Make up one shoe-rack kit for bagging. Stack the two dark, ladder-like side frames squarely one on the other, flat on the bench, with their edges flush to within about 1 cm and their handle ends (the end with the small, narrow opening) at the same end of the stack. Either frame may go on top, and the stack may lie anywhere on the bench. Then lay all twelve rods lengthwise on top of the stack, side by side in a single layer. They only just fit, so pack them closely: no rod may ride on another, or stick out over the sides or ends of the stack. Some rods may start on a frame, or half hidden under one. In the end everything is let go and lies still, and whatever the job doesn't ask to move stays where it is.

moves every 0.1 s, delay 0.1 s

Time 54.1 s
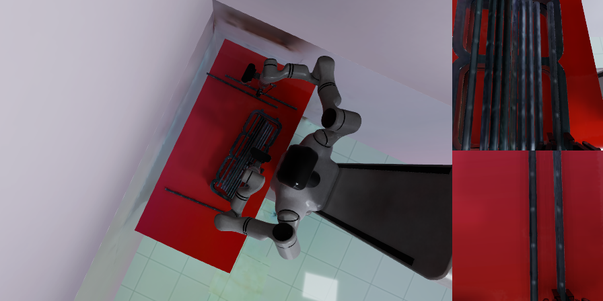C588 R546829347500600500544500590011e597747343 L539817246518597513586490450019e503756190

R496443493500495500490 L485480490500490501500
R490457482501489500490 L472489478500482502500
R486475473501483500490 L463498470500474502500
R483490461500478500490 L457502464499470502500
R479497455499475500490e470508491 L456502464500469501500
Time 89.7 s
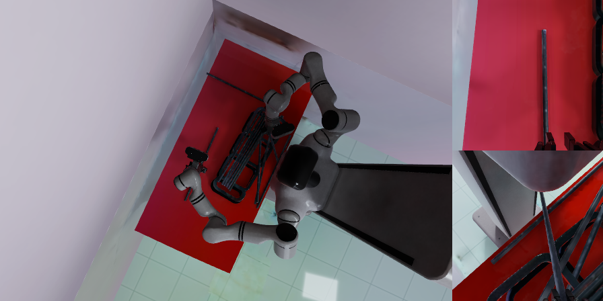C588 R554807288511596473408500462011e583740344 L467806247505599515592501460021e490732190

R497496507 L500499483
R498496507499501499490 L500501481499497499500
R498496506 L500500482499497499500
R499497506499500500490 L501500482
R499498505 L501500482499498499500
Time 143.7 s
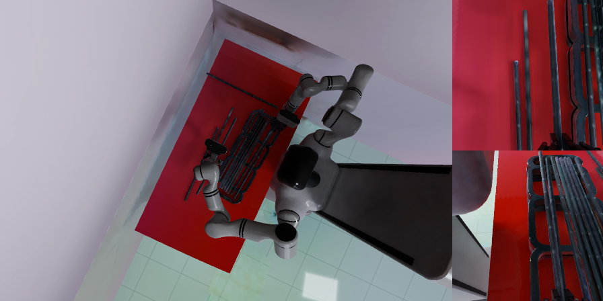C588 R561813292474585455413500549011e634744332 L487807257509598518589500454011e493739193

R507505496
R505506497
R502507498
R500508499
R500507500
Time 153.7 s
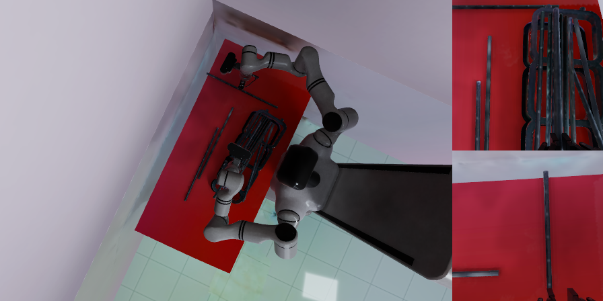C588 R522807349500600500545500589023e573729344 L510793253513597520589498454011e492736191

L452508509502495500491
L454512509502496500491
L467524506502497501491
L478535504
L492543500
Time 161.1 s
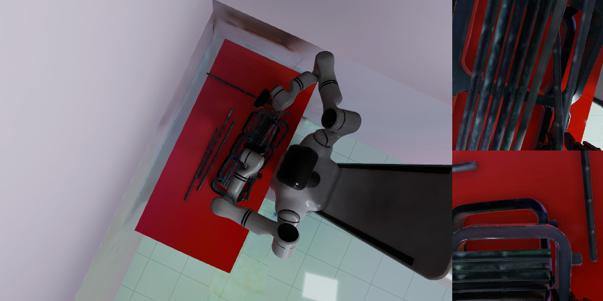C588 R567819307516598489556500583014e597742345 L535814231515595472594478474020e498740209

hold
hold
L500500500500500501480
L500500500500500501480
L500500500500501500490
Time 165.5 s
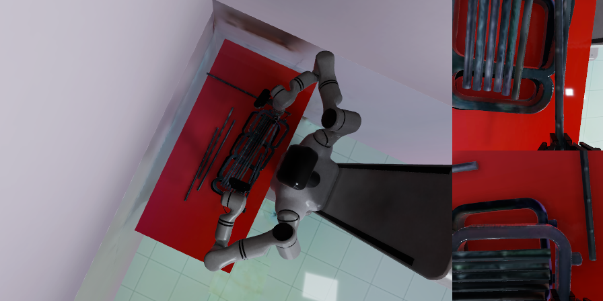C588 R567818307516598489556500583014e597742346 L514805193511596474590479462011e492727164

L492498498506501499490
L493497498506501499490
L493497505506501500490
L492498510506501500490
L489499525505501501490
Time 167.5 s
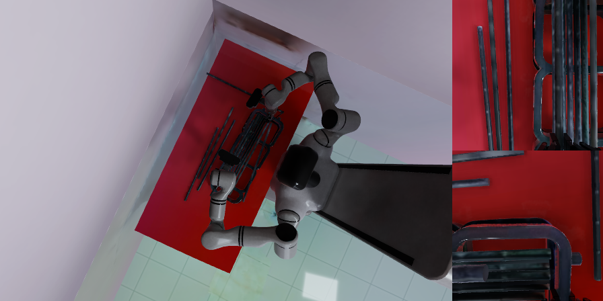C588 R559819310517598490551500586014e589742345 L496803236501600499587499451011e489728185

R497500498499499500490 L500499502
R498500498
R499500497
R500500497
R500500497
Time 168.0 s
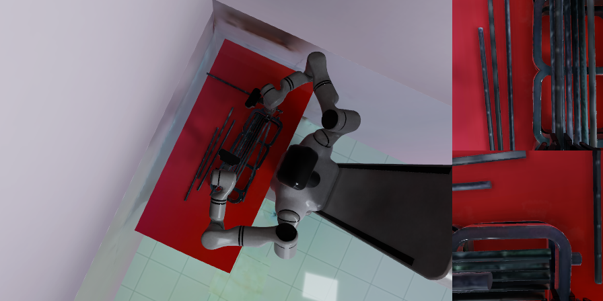C588 R558819310517598490551500586014e588742345 L496803236501600500587499451011e489727185

R500500497
R500500497
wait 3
R499502499
R499503499
R499504499
R499505499
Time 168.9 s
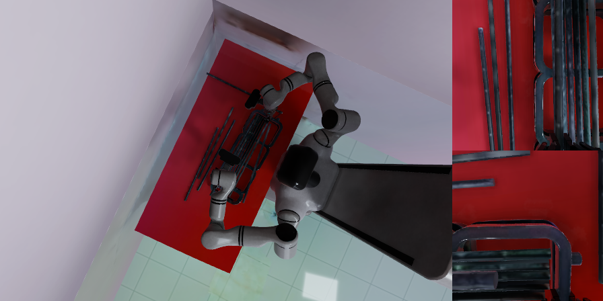C588 R558820309517598489550501586014e588742344 L496803237501600500587499451011e489727185

R500505500
R500504501
R501504502
R501504502
R501503502
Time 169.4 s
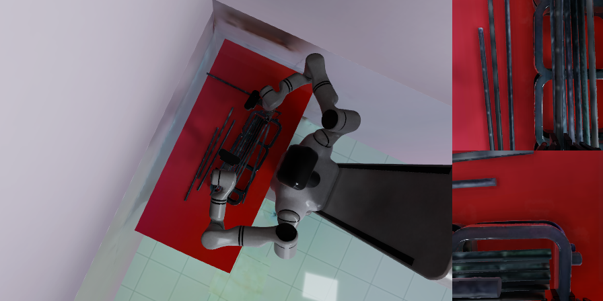C588 R557821308517598489550501587014e588743344 L496803237501600500587499451011e489727185

R501503502
R501503502
R502503503
R502503503
R502502503
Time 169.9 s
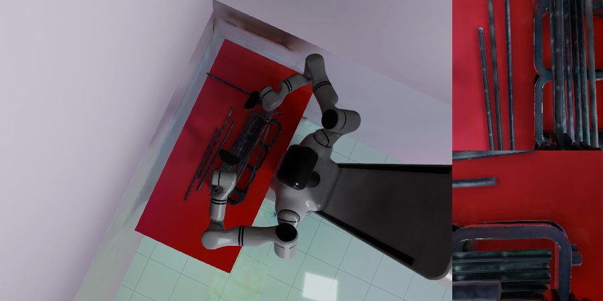C588 R557823308517598489550501587014e588744343 L496803237501600500587499451011e489727185

R502502503
R502501503
R501501503
R501501503
R501501503
R501500503
R501500502
R501500502
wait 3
R501501500
R500502500
R500501500500499500514
R500501499500499500507
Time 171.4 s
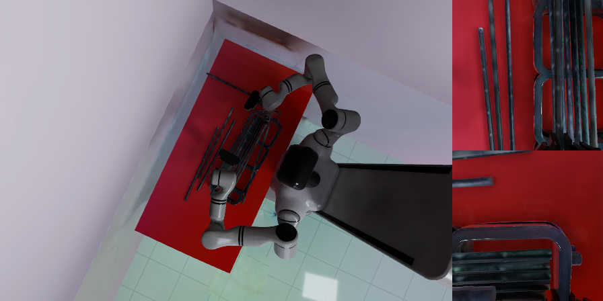C588 R557823308517598490550500586014e588744343 L496803237501600500587499451011e489727185

R500500498500500500505
R498500497
R499500498
hold
R500493499
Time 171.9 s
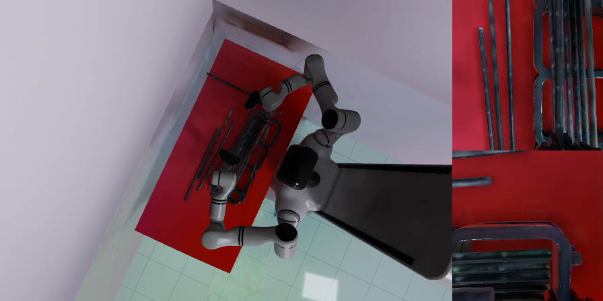C588 R557824309518598490550500586021e588744343 L496803237501600500587499451011e489727185

R500487499
R499479502
R499474504
R495470513501499501500
R491468521502499502500
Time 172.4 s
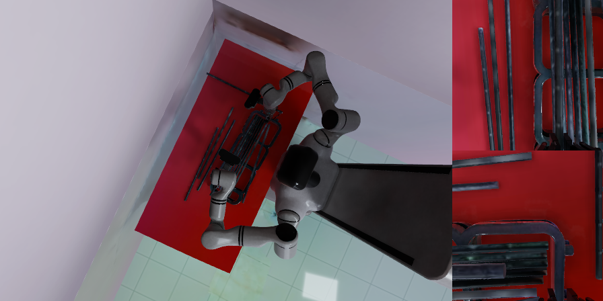C588 R557814309517598489550501587021e587740345 L496803237501600500587499451011e489728185

R484478535503499504500
R479490544503499505500
R475495546504501504505 L501505505
R471497544504500504505 L503511510
R465498539503499505500 L505513514
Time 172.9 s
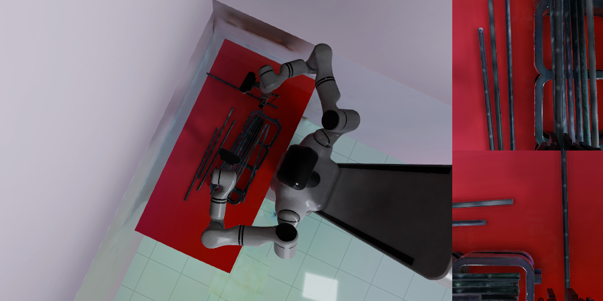C588 R547806328511599494547500588023e587731348 L496804238501600500587499451011e489728187

R463500537503500505500 L505514514
R460502533503500505500 L505514514
R459503530502499505500 L505514514
R464502524502499504500 L505514514
R471502519502500503500 L505513513
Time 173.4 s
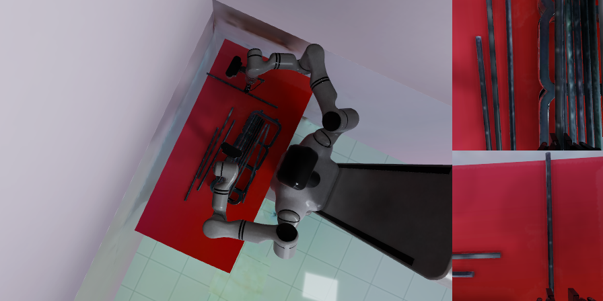C588 R527807346502600499545500589025e578728347 L498812245501600500587499451011e491732193

R484501509 L503507508
R496500502 L501502503
hold
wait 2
L499505501
L498510501
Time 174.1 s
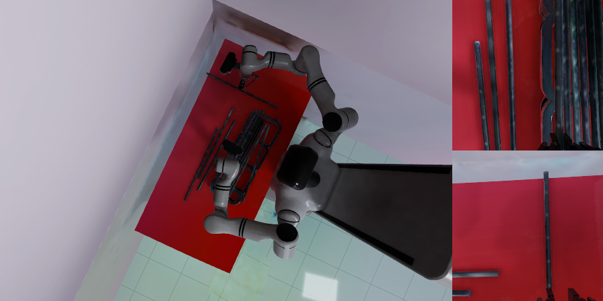C588 R522807349500600500545500589025e574728345 L499815247501600500587499451011e492734196

L499511500
L501511499
L501510497
L501508497
L502505497
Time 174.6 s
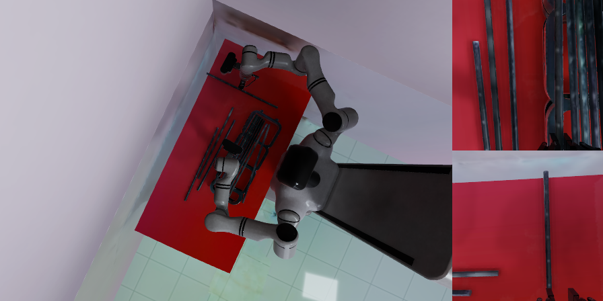C588 R522807349500600500545500589025e574728345 L498819248500600500587500450011e492736196

L503504497
L502503497500499499514
L501502497500499499508
L501502497500499500505
L501502497
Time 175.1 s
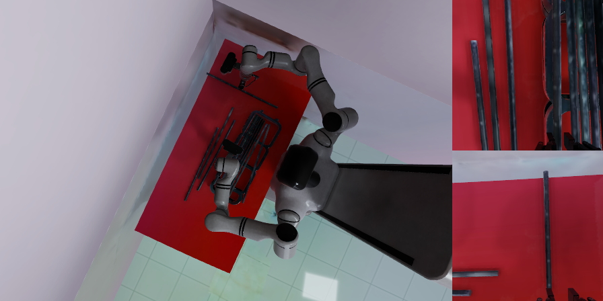C588 R522807349500600500545500589025e574728345 L499820248500600500587500450019e493737196

L501502497
L500501498
L500494498
L500488499
L502474501500499499500
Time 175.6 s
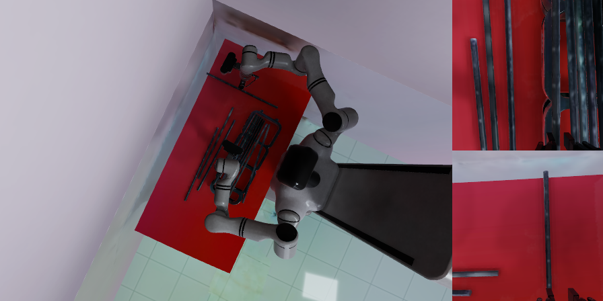C588 R522807349500600500545500589025e574728345 L499819247500600500587500451019e492736196

L503462503
L521470506499498499500
L539483507497496497500
L551493509497497495504
L552497509498497495500e513514525
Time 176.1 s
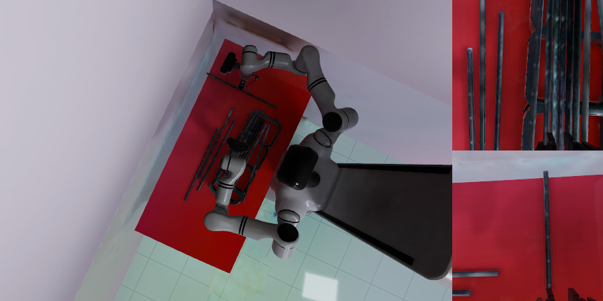C588 R522807349500600500545500589025e574728345 L510807248505600497591494458019e492732201

L553499508498497495505e515517525
L553499508498496495500
L545499508499497496500
L537499506499498497500
L520499504
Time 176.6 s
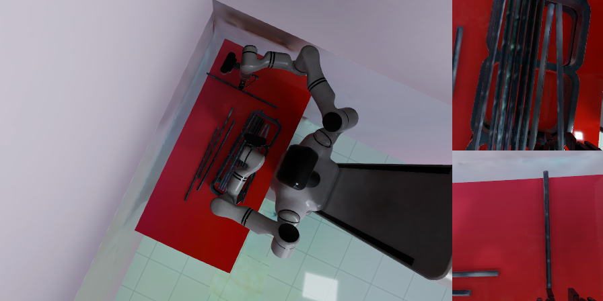C588 R522807349500600500545500589025e574728345 L535807252515599494593484468024e499738211

L507499501
hold
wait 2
R499511500
R499522501
R500535500 L501508501
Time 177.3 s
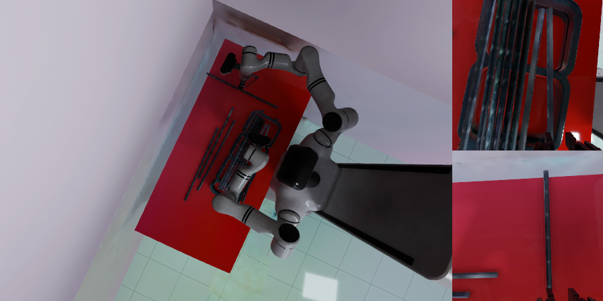C588 R522810350500600500545500589025e573729344 L538807252516599494593483468024e500739213

R500542500 L502517501
R500541498 L504522501
R500536498 L505523499
R499525498 L505520499
R500517499 L504516499
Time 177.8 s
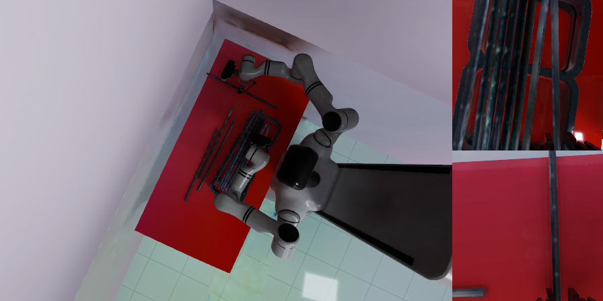C588 R522829350500600500545500589025e573738341 L539815253514599494593485467024e502742213

R499509500500500500493 L503512499e498500496
R500506500500500500493 L503510499e497498497
R499503500500499501476 L500504500500499499476
R499501500500499500480 L500501501501499500476
R499500501500500500490 L500500500501500500488
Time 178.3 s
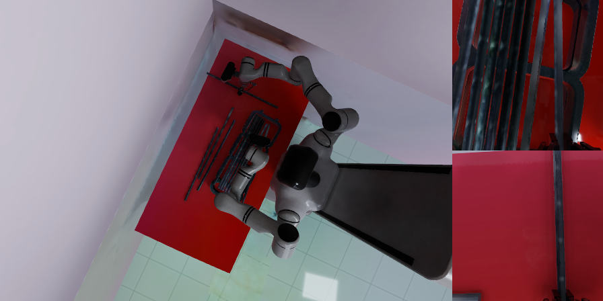C588 R522832350500600500545500590011e572740340 L541820252515599494593484468012e502743212

R499500500500500500489 L500500500500500499490
R500500500500500500489 L499500500500499499490
L500500500500499500490
R500486499 L501494499
R501472499 L500488499
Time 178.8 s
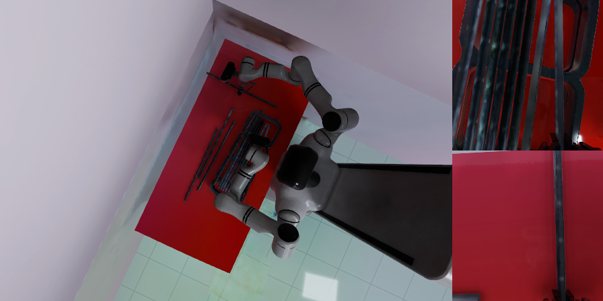C588 R522832349500600500545500590011e572739340 L541820252515599495593484468011e502743212

R502457501 L499489504500503500490
R503450502 L497492508501505501490
R505450499501495501490 L498495510501506502490
R508454494501490501490 L498498511500507502490e502487514
R510473490500484500490e509493506 L498499512501508502490e502486514
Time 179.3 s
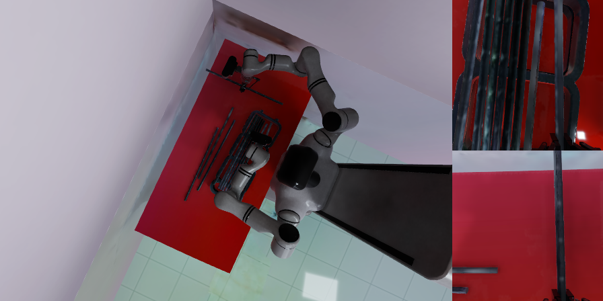C588 R524810347500600500540500592011e576730345 L540816255514599494591485462011e502740215

R511490488500480500490e509502503 L497498512501508503490
R514499485500480499490 L497498511501507502490
R513499484500478500490 L499498511501507502490
R513498485500478500490 L500499507501504501490
R513499485500479500490 L501499503
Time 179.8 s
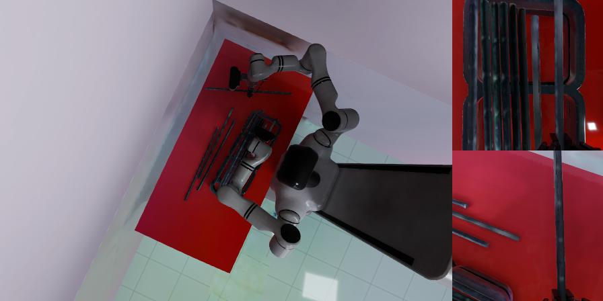C588 R529805340500600499502501600011e581729347 L539816260510599494586488451011e503736220

R510499488501483500490 Le498492502
R508499491500488500490 Le498491503
R504499497500494500490 L499498502
L499499501
L500499501
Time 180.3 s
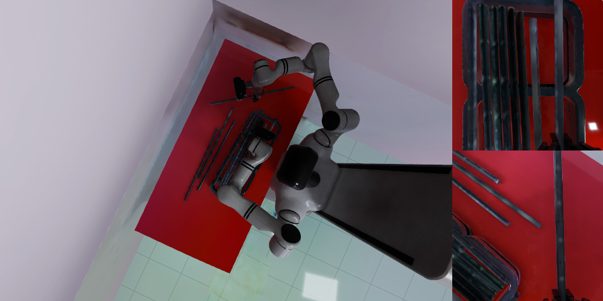C588 R533804335500600499480501598011e583729348 L539816260511599494586488450011e503734220

hold
hold
hold
hold
hold
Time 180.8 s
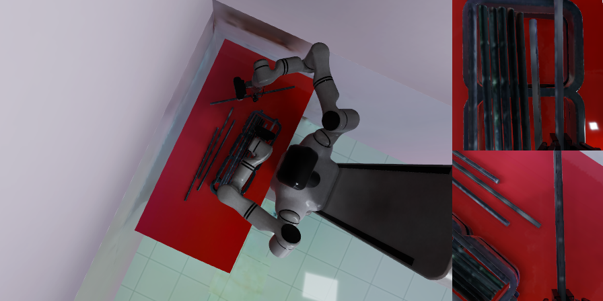C588 R533804335500600500479500598011e583729348 L539816260510599494586488450011e503734221

L500505499
L499510499
L500510499
L501509498
L500507499
L498505500
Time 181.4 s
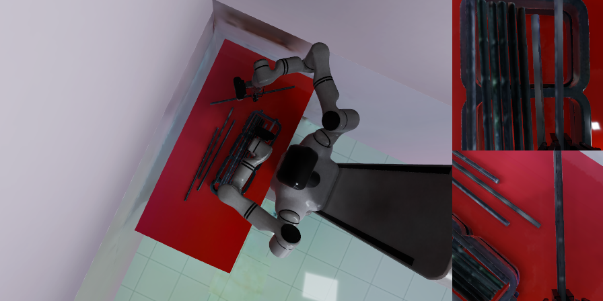C588 R533804335500600500479500598011e583729348 L538819261509599495586489450011e503735220

L498503501500501500490e499494502
L498502501500502500490e499493502
L496499503500503500490
L496499502
L498499502
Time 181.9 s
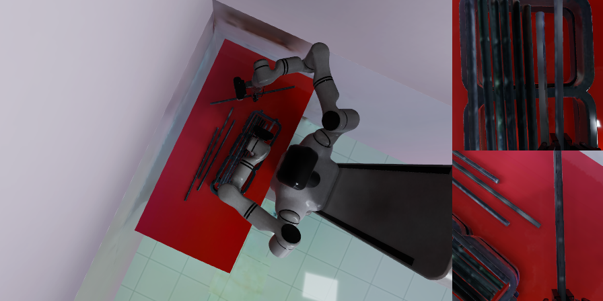C588 R533804335500600500479500598011e583729348 L537820261510599494584489448011e503734221

L498500501500501500490
L499500501500500500490
L500500501500498500490
L500500500500498500514
L500500500500500500508e498495501
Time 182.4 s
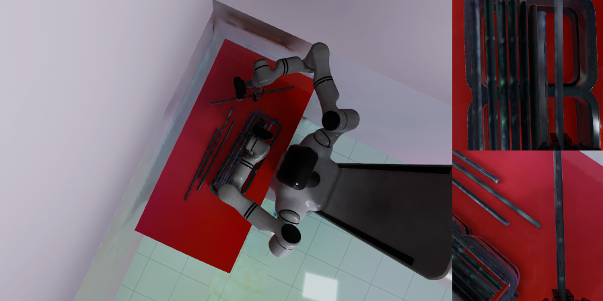C588 R533804335500600500479500598011e583729348 L536820262510599494585489449012e503734221

L500500500500500500505e499495501
hold
hold
hold
L499493500
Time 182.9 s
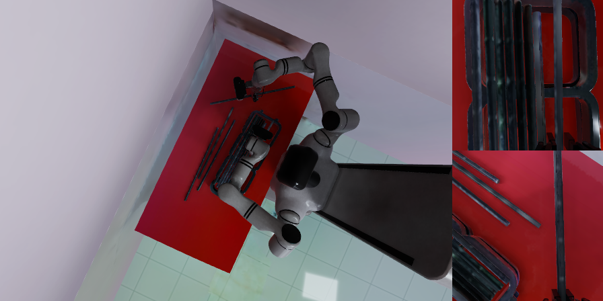C588 R533804335500600500479500598011e583729348 L536820262510599494585489448019e503732221

L499487501
L496473501
L493462500
L475471493501499501500
L460485484
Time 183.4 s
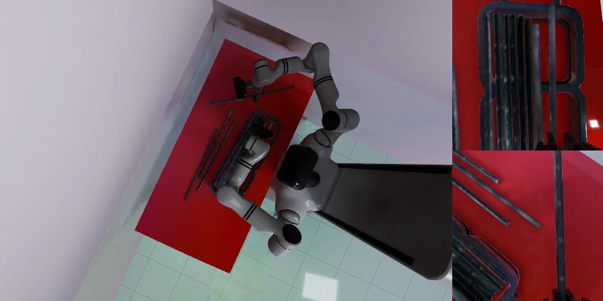C588 R533804335500600500479500598011e583729348 L533808262510599494585489448019e500726220

L451496477500496501500
L451500476500495501500
R502500486500496500490 L450503475501496501500
R503500473499492499490 L450503475501496502500e488505463
R503500457497487499490 L451503475500496502504e491506466
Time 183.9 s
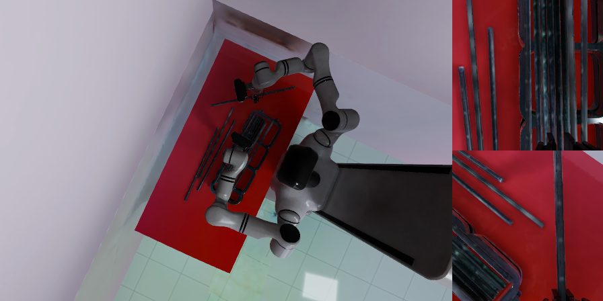C588 R534804332500600500476500597011e582729348 L509806252506600497587493450019e491723204

R503499449497485499490 L452504474500496501500
R504499445497484499490 L451504474500495501500
R504499446498484499490 L451503475501495501500
R505500446498483499490 L452503475501496501500
R504499445497483499490 L451504474501496501500
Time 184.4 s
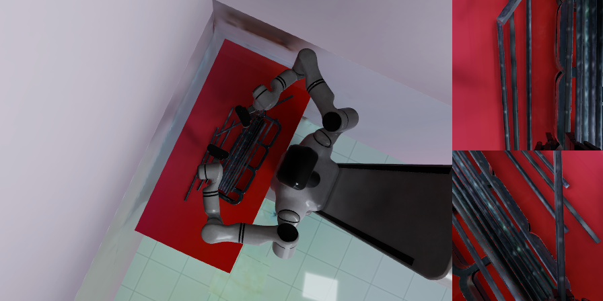C588 R536804307502600497451504587011e572732342 L483807240503600498589496454022e488723190

R504499445497484499490 L452503475501496501505
R505499445497484499490 L452503476501496502505
R506499445498483498490 L460503480501496501500
R506499445498483498490 L468503482500496501500
R505499445498484498490 L484502491
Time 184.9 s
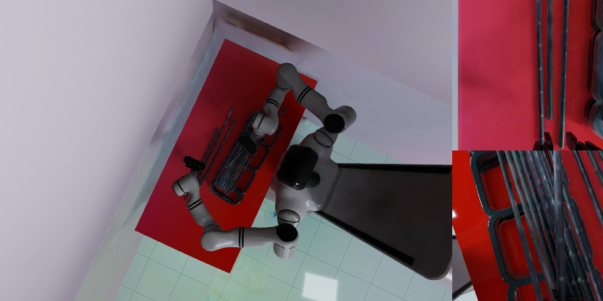C588 R538803279506600494428508569011e556735329 L459808228501600499591499458027e488722185

R506499445498484498490 L496501499
R506499453498486498490 L501500502
R505499461498488498490 L501500502
R503500479499494499490
R502500492
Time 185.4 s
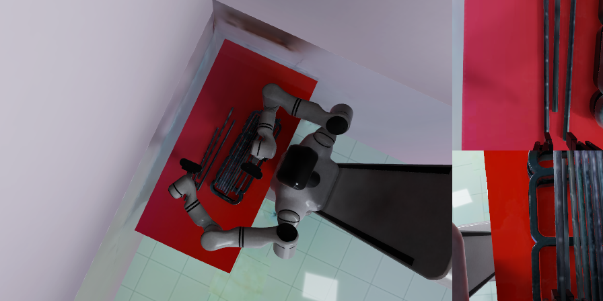C588 R540803257510599494414512550011e544735312 L457808227500600499591499460027e488722185

hold
hold
R501510500
R501519500
R500525500
R500528500
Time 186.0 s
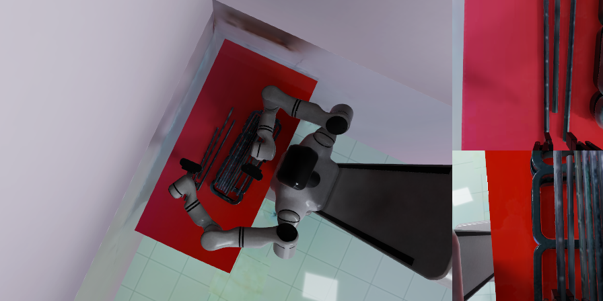C588 R540808257510599494414512549011e545737311 L457809227500600499592499460027e488723185

R500524500 L499510499
R500518498 L499521498
R500513498 L501536495
R501510498 L502546492
R499506500 L503544493
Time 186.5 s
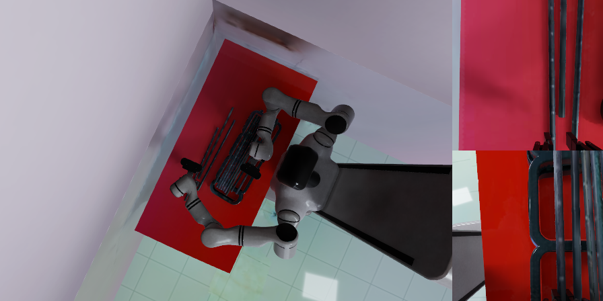C588 R540818257510599494414512549011e547743312 L456818227499600500591501459027e489727186

R497503501 L503539495
R496501501 L503528496
R496500502 L504520496
R496500502 L503513497500500499493
R496500501e497493501 L503509496500500499493
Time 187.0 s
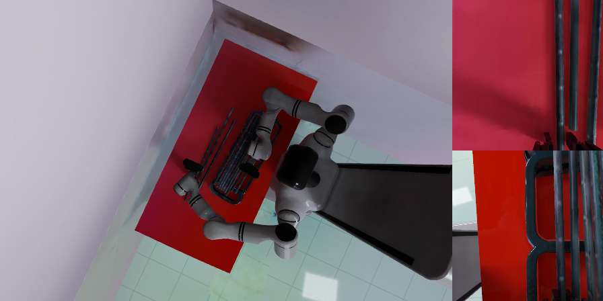C588 R539819258510599494414512549011e548743312 L456831227500600500591500459026e491734190

R498500500500500500514e497494501 L502506496500499499476
R499500500500500500507 L502504495499499499480
L502503496499500499491
L502503496499500499491
L502503496499500499491
